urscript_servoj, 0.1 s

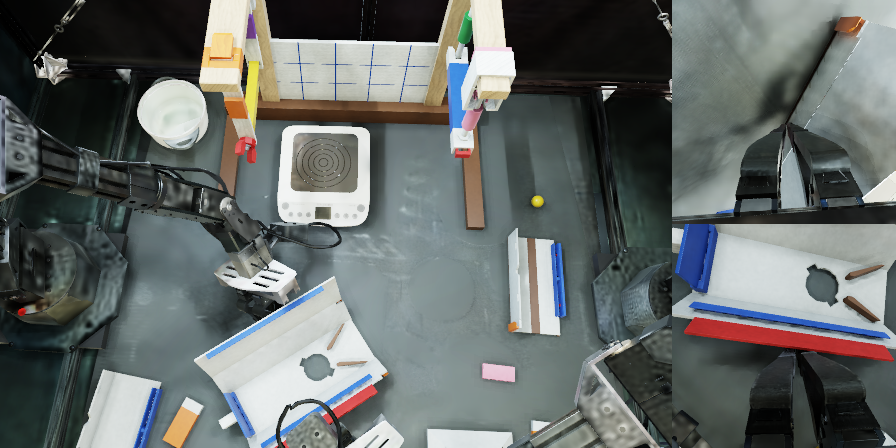R joints 34 43 -19 140 -72 -87, -191 30 31, 51 33 -79, 70 -70 15, 0. L joints 15 10 44 -70 44 11, -53 122 30, -58 -37 -73, -30 -73 61, 0. Camera -183 23 836, 36 2 -93, 5 -100 0
servoj([0.5865, 0.7422, -0.3305, 2.4386, -1.2546, -1.5164]) # right
rq_move(255) # right
servoj([0.2618, 0.1749, 0.7752, -1.2186, 0.7647, 0.2005]) # left
rq_move(255) # left

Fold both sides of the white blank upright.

servoj([0.5533, 0.7108, -0.3288, 2.4404, -1.2540, -1.5495]) # right
servoj([0.2201, 0.1622, 0.7603, -1.2219, 0.7510, 0.1599]) # left
